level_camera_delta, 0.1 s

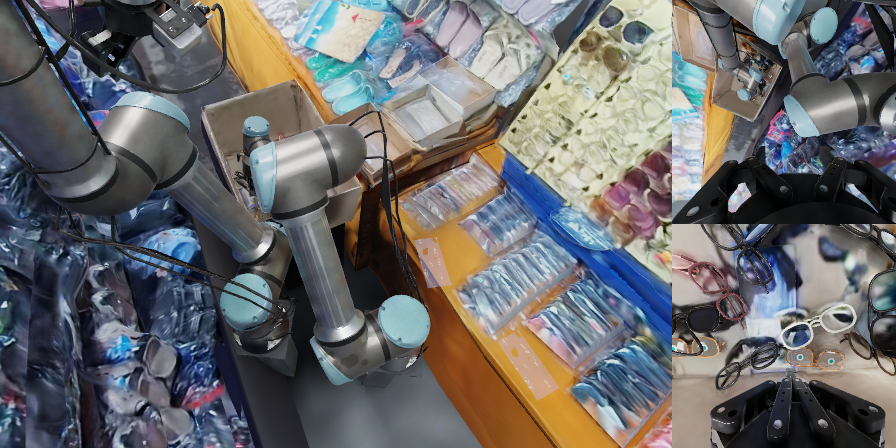R -300 1074 766, -22 97 -8, 39 2 -92, 0. L -305 354 505, -44 83 34, -56 5 -83, 88. Camera 1032, 0 86 51, 100 0 0

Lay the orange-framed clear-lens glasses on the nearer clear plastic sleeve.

R505490497491531496540 L500500500
